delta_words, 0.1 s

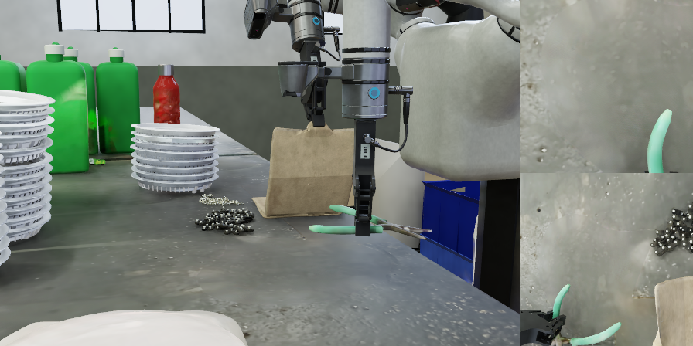R 92 84 919, 7 90 -43, -15 44 88, 9. L 131 195 707, 0 100 0, 12 -1 99, 16. Camera 253, 0 18 98, 100 0 0

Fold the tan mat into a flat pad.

R right 0 tipaway 0 close 9 L right 0 close 16
